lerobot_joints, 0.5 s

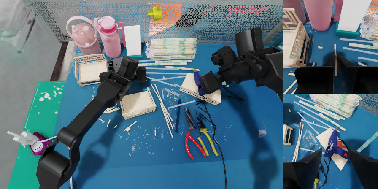R joints 9 117 113 -63 -7 -14, 474 -263 163, 37 18 -91, 42 -91 -1, 56. L joints -33 145 125 -29 -21 -30, 571 72 56, 71 -2 -71, 7 -99 9, 1. Camera 200 19 720, 37 -2 -93, -6 -100 0
{"right_j1.pos": 8.9, "right_j2.pos": 117.2, "right_j3.pos": 113.1, "right_j4.pos": -62.7, "right_j5.pos": -6.9, "right_j6.pos": -14.1, "right_grip.pos": 65, "left_j1.pos": -32.6, "left_j2.pos": 145.2, "left_j3.pos": 125.3, "left_j4.pos": -29.4, "left_j5.pos": -21.4, "left_j6.pos": -30.3, "left_grip.pos": 2}

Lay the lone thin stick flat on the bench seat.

{"right_j1.pos": 8.9, "right_j2.pos": 117.2, "right_j3.pos": 113.1, "right_j4.pos": -62.7, "right_j5.pos": -6.9, "right_j6.pos": -14.1, "right_grip.pos": 65, "left_j1.pos": -35.7, "left_j2.pos": 138.2, "left_j3.pos": 126.4, "left_j4.pos": -43.4, "left_j5.pos": -20.2, "left_j6.pos": -33.8, "left_grip.pos": 0}
